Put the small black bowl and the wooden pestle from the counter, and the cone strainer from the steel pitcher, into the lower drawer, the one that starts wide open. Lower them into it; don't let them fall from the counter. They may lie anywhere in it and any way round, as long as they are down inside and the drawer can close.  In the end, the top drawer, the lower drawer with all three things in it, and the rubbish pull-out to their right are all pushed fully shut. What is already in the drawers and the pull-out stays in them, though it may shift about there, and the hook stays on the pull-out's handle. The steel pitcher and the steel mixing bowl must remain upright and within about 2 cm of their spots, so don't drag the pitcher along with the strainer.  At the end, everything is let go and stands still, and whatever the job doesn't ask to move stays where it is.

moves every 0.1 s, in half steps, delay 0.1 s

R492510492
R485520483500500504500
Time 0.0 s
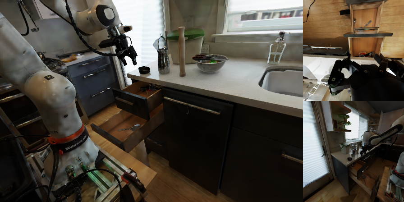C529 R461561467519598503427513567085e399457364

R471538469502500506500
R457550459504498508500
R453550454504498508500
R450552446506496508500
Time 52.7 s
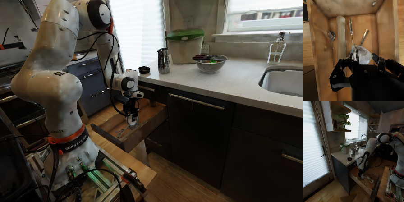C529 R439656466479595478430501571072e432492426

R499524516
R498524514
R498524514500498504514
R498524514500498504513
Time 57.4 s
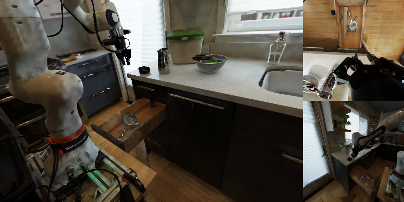C529 R450565503511599501424508564040e415462392

R542488619499506484500
R540490615498506486500
R531496595500506490500
R529506583500504492500
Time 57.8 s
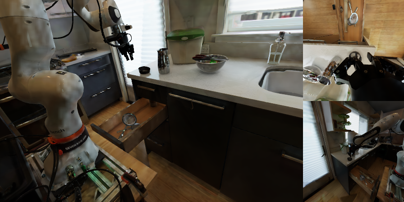C529 R455561515517598501425513565040e417466401

R530514573500504494500
R530516567498504494500
R530518561498504496500
R528516557
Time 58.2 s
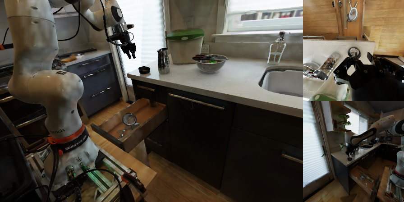C529 R458562521519598500426514565040e419469406

R524516551
R522514547
R521514545
R521514543
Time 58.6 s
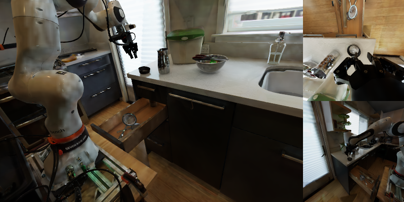C529 R460563524519598500426514566040e420472410

R521514541
R519514535
R515514531
R511512526
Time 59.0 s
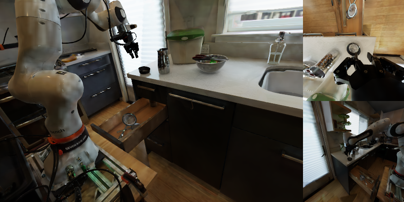C529 R462563527519598500427514567040e421474412

R509512524
R509510524
R507510520
R503508516
